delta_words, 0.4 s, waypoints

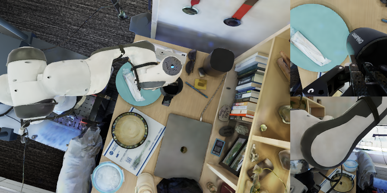R 81 1158 163, -3 100 -1, 95 2 -30, 8. Camera 1367, -1 100 8, 100 1 0

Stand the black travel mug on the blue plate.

R left 105 up 9 away 43 tipright 1 close 8
